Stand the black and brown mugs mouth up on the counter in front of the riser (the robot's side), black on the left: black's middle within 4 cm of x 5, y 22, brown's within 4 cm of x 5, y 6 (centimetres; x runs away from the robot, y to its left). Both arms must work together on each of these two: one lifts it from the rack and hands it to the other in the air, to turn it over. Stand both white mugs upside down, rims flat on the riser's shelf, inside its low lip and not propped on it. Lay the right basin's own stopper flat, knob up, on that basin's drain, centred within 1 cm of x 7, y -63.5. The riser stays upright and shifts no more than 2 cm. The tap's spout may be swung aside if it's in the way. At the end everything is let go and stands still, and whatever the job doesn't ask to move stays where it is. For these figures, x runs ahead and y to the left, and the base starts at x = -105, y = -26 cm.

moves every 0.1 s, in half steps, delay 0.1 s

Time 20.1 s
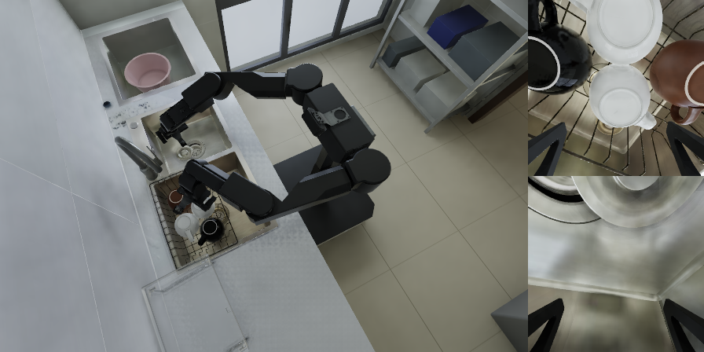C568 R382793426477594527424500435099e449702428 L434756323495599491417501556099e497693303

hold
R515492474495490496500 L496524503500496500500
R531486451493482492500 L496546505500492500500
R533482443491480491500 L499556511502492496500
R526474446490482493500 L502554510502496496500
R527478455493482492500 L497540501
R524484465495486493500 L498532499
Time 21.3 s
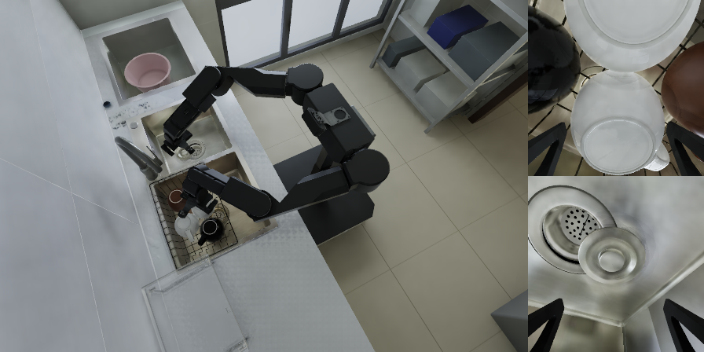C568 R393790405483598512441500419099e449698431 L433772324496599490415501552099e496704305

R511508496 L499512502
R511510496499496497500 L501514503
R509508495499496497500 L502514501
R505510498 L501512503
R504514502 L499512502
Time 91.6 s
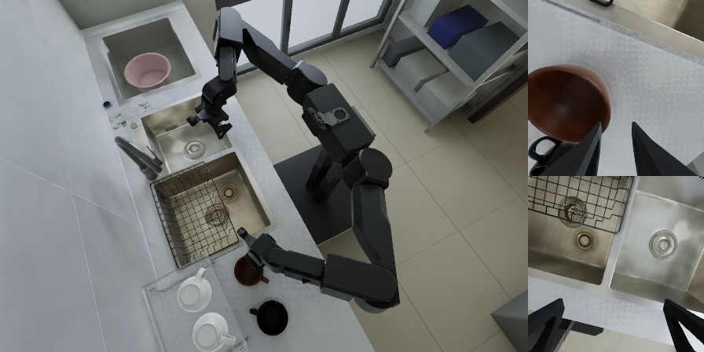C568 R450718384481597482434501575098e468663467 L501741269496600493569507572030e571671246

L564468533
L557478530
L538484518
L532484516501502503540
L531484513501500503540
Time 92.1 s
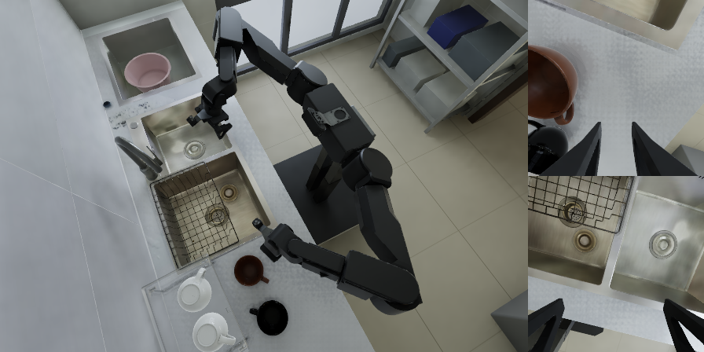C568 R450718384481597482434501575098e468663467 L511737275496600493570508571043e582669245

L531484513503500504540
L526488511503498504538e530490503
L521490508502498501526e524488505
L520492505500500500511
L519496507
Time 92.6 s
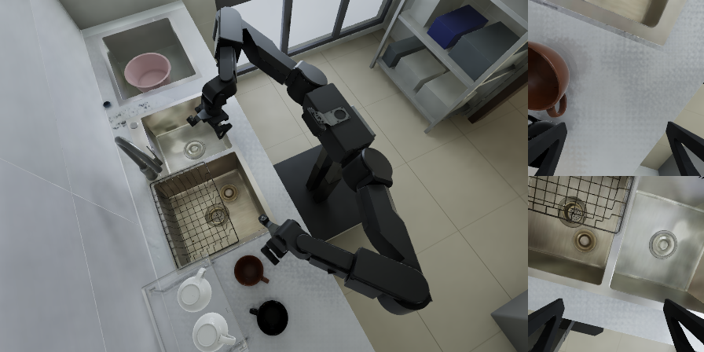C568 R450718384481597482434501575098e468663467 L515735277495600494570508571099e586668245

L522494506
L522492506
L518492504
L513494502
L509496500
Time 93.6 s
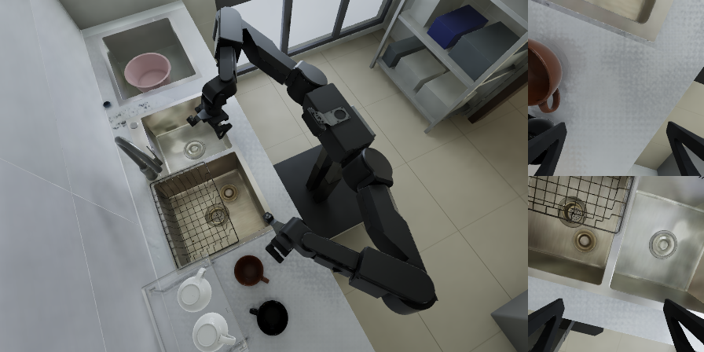C568 R450718384481597482434501575098e468663467 L519734278494600494570508571099e589669245

hold
hold
hold
hold
hold
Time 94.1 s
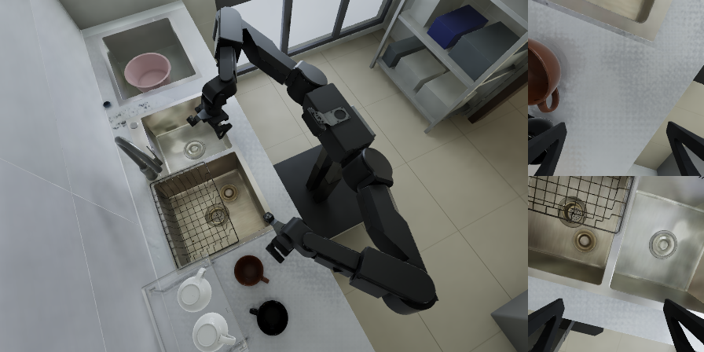C568 R450718384481597482434501575098e468663467 L519734278494600494569508571099e590669245

hold
hold
hold
hold
hold
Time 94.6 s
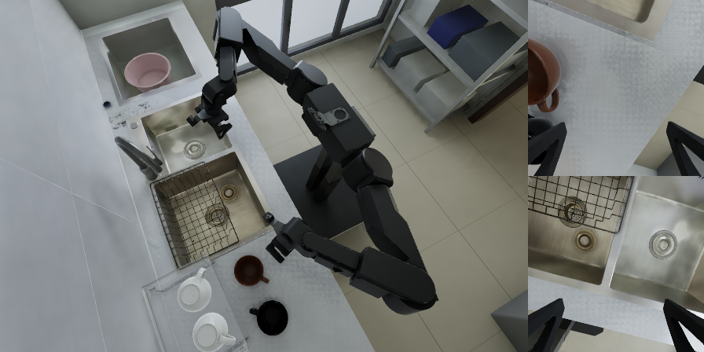C568 R450718384481597482434501575098e468663467 L519734278494600494569508571099e590669245

hold
hold
hold
hold
hold
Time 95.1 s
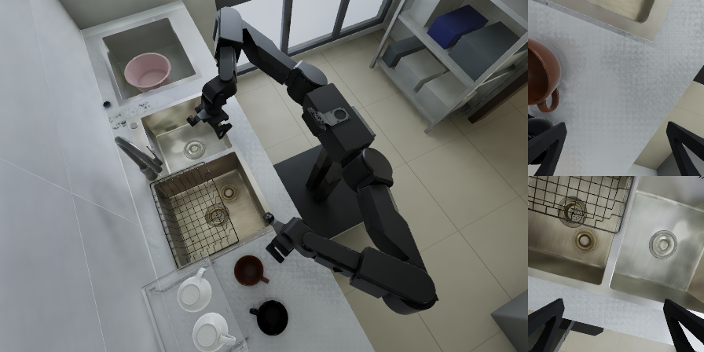C568 R450718384481597482434501575098e468663467 L519734278494600494569508571099e590669245

done
